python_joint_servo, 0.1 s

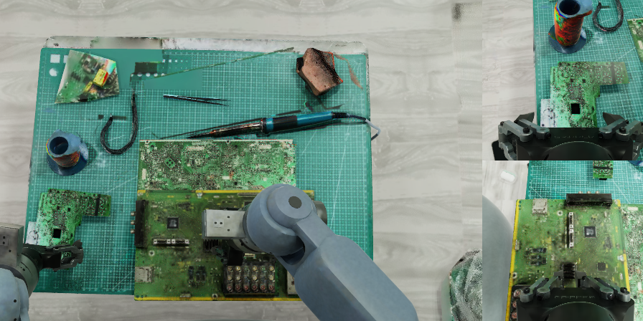R joints -53 76 -14 90 -46 -35 -66, 297 47 37, 1 34 -94, 100 3 2, 18. L joints 83 -89 -51 -98 22 42 36, 305 332 15, 44 -5 -90, -9 -100 0, 103. Camera 115 -4 1403, 24 1 -97, 3 -100 0
right.servo_j([-0.922, 1.325, -0.241, 1.575, -0.811, -0.610, -1.146])
right.gripper.move(0.018)
left.servo_j([1.444, -1.550, -0.895, -1.715, 0.390, 0.732, 0.622])
left.gripper.move(0.103)

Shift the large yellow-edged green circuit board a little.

right.servo_j([-0.970, 1.322, -0.218, 1.587, -0.834, -0.589, -1.146])
right.gripper.move(0.000)
